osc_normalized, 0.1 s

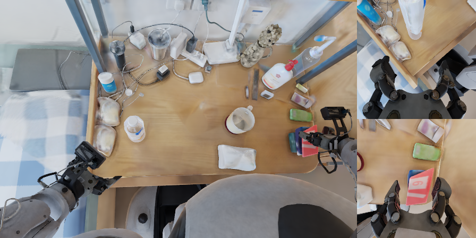R 275 -412 89, 50 2 -87, 4 -100 0, 87. L 175 318 137, 54 -45 -71, -64 -77 0, 112. Camera 139 182 834, 24 -12 -96, -3 -99 12

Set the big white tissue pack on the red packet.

[-0.003, 0.125, 0.027, -0.002, 0.000, 0.144, -0.71, 0.000, 0.000, 0.000, 0.000, 0.000, 0.000, -0.87]
